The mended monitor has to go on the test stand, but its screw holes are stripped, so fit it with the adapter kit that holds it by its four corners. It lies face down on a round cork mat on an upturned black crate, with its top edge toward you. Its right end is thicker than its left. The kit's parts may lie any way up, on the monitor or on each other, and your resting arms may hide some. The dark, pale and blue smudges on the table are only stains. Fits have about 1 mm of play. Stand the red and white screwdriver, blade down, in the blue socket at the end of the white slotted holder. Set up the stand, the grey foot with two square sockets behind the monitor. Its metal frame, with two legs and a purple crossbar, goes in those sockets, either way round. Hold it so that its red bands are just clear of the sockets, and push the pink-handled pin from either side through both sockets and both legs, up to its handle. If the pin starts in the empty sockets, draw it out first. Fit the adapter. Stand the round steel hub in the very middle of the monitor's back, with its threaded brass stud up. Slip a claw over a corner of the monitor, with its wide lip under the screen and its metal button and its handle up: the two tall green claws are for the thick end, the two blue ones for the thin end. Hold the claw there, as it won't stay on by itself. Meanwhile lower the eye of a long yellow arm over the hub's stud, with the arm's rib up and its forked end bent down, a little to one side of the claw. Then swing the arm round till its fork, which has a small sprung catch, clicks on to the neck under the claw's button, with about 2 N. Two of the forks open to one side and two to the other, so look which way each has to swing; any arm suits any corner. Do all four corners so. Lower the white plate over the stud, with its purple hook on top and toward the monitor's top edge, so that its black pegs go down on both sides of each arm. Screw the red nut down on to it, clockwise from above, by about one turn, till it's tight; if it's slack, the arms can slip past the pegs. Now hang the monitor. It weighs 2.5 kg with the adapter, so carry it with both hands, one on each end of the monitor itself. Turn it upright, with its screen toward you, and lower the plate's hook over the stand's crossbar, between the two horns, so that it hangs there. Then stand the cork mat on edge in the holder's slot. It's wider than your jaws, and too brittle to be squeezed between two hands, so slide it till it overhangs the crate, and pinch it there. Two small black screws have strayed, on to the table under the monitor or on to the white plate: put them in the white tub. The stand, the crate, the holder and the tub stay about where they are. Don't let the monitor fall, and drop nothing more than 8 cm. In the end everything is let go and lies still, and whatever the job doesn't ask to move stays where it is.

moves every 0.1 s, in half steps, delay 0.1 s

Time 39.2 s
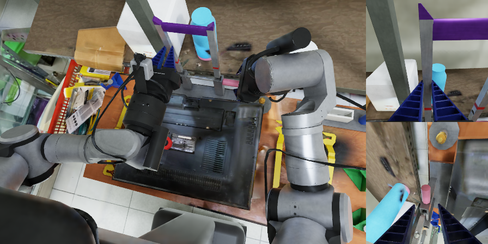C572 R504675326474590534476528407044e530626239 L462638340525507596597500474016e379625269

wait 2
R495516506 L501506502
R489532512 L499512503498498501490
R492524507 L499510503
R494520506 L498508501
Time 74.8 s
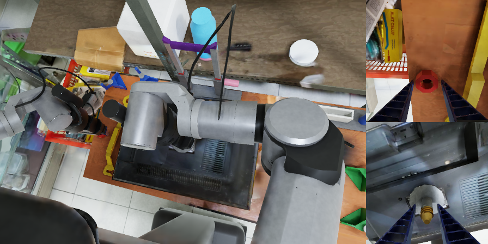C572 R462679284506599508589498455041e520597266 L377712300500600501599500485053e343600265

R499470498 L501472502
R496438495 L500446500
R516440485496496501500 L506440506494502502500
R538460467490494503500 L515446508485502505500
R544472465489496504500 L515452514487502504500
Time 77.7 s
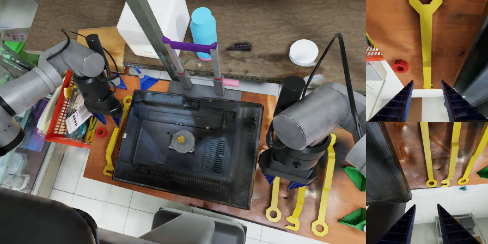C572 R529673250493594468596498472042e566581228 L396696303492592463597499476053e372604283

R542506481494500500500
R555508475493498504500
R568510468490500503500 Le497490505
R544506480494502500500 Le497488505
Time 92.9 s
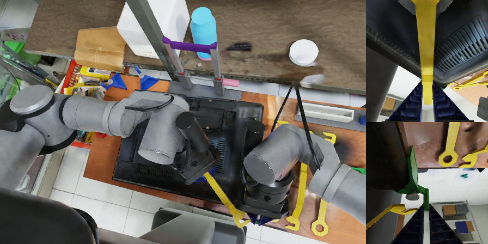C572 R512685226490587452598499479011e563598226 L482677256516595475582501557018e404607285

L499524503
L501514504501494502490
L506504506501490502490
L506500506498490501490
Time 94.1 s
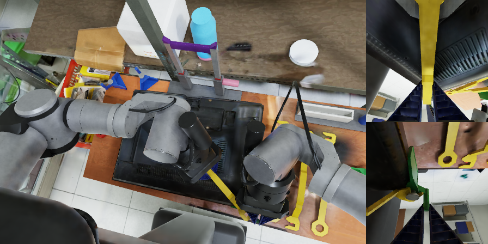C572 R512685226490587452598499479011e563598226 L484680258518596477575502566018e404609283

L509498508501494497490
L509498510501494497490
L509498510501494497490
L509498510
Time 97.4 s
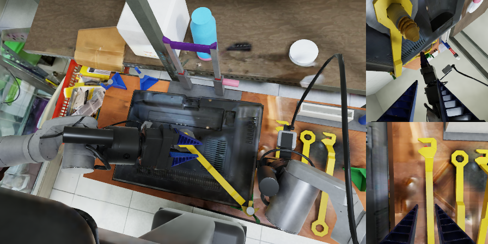C572 R532696269508592538598499482033e568593209 L478658274585553505532442575037e352614263

R508514512510502499500 L489474493502496485500
R507510517512500498500 L489470491503494482500
R506510513510500499500 L489472491503494484500
R507510508508500498500 L489476493502496487500
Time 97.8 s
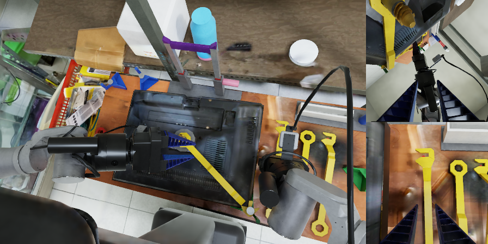C572 R534699273509588547598499482033e567597206 L475652273590542509521437575037e346614256

R502506506 L494482495501498491500
L496488495500498494500
L496486495502498493500
L495488497503498495500
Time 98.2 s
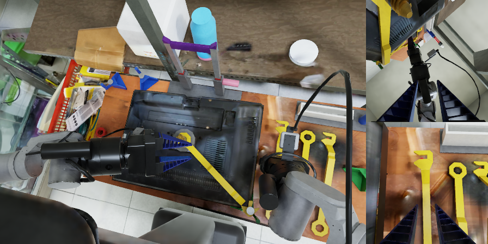C572 R535700274510586549598498482033e566598205 L474649272593535512515435575037e343613253

L495488497501498496500
L495488497500498494500
L495488497502500493500
L497494497
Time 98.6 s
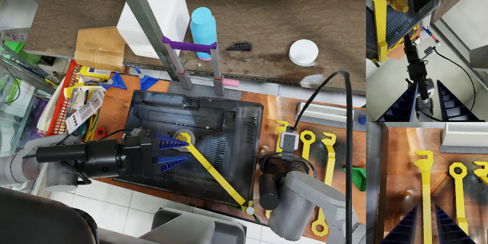C572 R535700274510586549598499482033e566599205 L473646271594531513512434574037e342612251

hold
hold
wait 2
R502514508
R505528517
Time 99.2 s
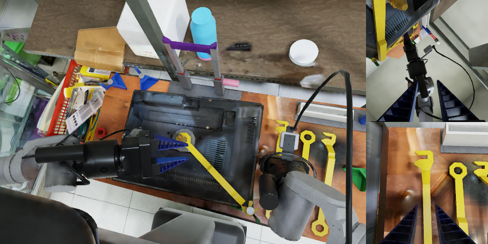C572 R535700274510586549598499482033e566599205 L473646271594530513511434574037e342611251

R506532519
R505528515
R504522511
R502514508
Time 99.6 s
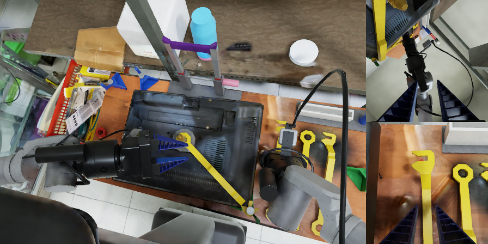C572 R535706277510586549598499482033e564603207 L473646271594530513511434574037e342611251

R502510506
R502510506
R502512506
R502510506
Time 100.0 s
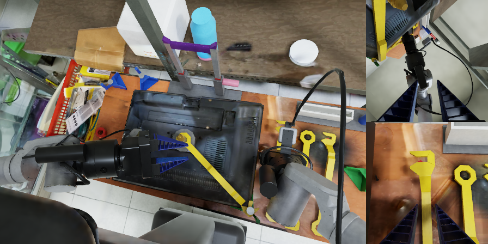C572 R536709279510586549598499482033e563605208 L473646271594530513511434574037e342611251

R502510506
R500510506
R499508503
R501502502
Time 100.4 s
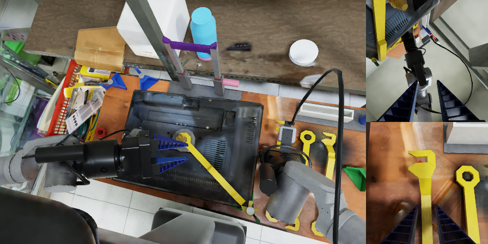C572 R536711280510586549598499481033e562606209 L473646271594530513511434574037e342611251

hold
hold
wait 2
R502500499498500501467
R500500500499500503467
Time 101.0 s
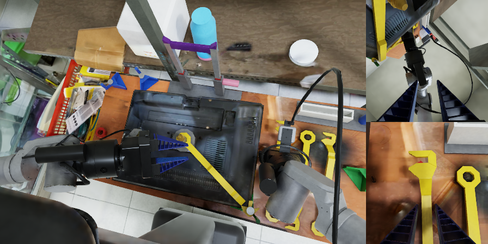C572 R536711280510587549598499482026e562607209 L473646271594530513511434574037e342611251

R501500502500500500481
R500500500500500500483
R497500499500500500483
R499500498500500500483
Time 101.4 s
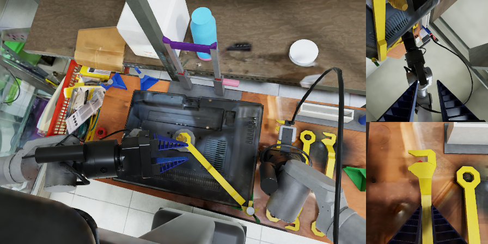C572 R536711280510587549598499482018e563606209 L473646271594530513511434574037e342611251

hold
hold
R499472498
R500444500
R494416506499502504490
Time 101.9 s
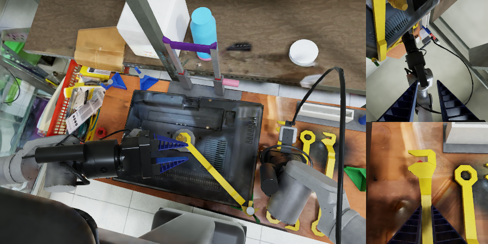C572 R536708279510587548598499482018e564603209 L473646271594530513511434574037e342611251

R485402507499504511490
R480392508498504513490
R475392508497506516490
R474390510497508518490e515426495
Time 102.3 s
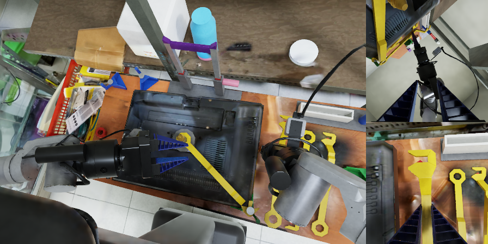C572 R533688279504589545597507477018e569589209 L473646271594530513511434574037e342611251

R475390508497508518490e510426491
R475390508497508518490
R473390508497506518490
R473392508496508520490
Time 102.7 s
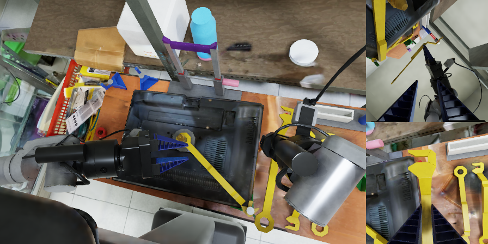C572 R528666278494591540593519470018e571572207 L473646271594530513511434574037e342611251

R470394505495512525490
R471414503496514526490
R472434498496514526490
R475460493494514529490
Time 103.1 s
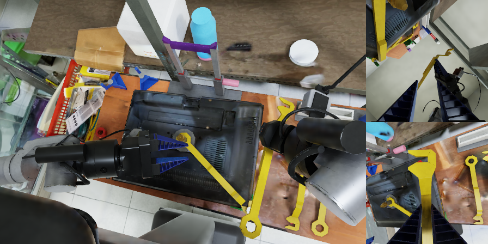C572 R520647277480591536585535460018e569557204 L473646271594530513511434574037e342611251

R477478493494514529490
R481500485491516530490
R480514483491516530490
R481524481491518530490
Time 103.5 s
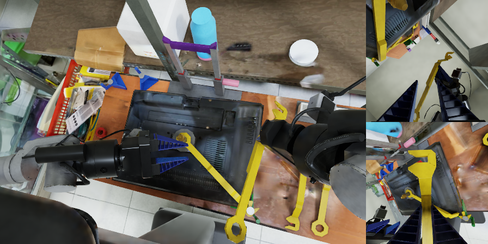C572 R514643275463586535570551450018e567551201 L473646271594530513511434574037e342611251

R479530479491518530490
R481532479491518530490
R479532479491516530490
R479532481491516530490
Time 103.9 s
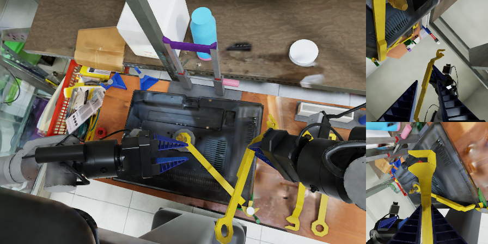C572 R509649271448578535550561439018e568553201 L473646271594530513511434574037e342611251

R476532484491516530490
R471530494491518530490
R465526502493518531490
R459520515495518531490
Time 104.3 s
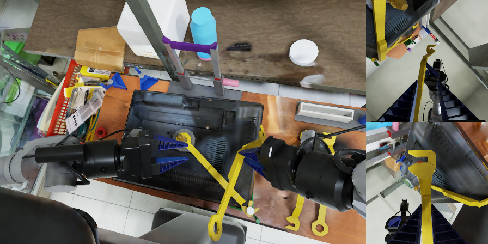C572 R502654269435566538527567430018e570562201 L473646271594530513511434574037e342611251

R454518527494518529490
R472508519499510517490
R479504519500508513490e499548490
R474504525498510515490e497556490
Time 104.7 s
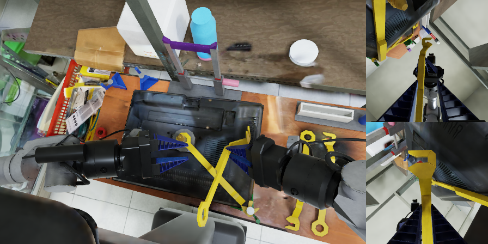C572 R495657273429555543508568427018e571575201 L473646271594530513511434574037e342611251

R472502523500510515490
R479504519499508511490
R487502512500504506490
R491502511500504506490
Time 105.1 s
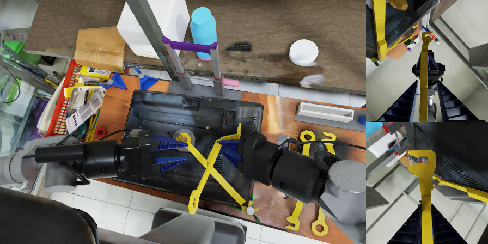C572 R490658277427549547498567426018e570584200 L473646271594530513511434574037e342611251

R489502512500504506490
R488502510499504504490
R492502509499504504490
R490500507e494522494
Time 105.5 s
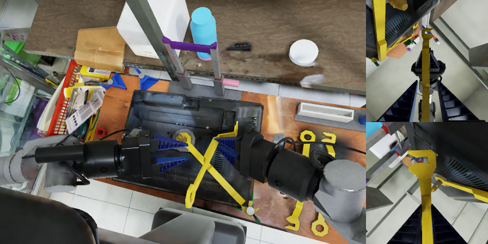C572 R488658279426547549493567426018e569587200 L473646271594530513511434574037e342611251

R492500507501502504490
R492498509502502506490
R495502506
hold
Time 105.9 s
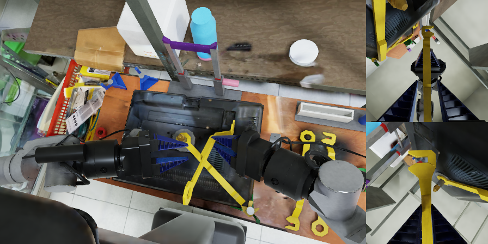C572 R486658280426544550490566426018e569591199 L473646271594530513511434574037e342612251

hold
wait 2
L520506502499498498506
L537510503499500498506
L525510505
